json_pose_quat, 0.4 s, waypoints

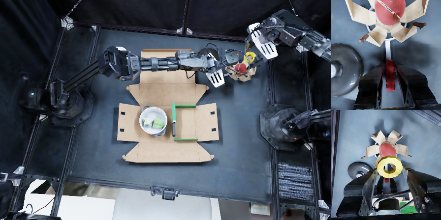R 251 -279 147, -1 -3 -100, -90 -43 2, 50. L 211 -180 20, 22 -49 -84, -91 -42 0, 18. Camera -243 30 897, 29 2 -96, 10 -99 1
{"right": {"position": [0.251, -0.279, 0.147], "rotation": [0.012, 0.844, -0.535, 0.005], "gripper": 0.050}, "left": {"position": [0.211, -0.180, 0.020], "rotation": [0.152, 0.808, -0.517, 0.237], "gripper": 0.018}}

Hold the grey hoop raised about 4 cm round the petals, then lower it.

{"right": {"position": [0.250, -0.279, 0.148], "rotation": [0.012, 0.844, -0.536, 0.004], "gripper": 0.008}, "left": {"position": [0.212, -0.186, 0.060], "rotation": [0.169, 0.801, -0.515, 0.256], "gripper": 0.000}}
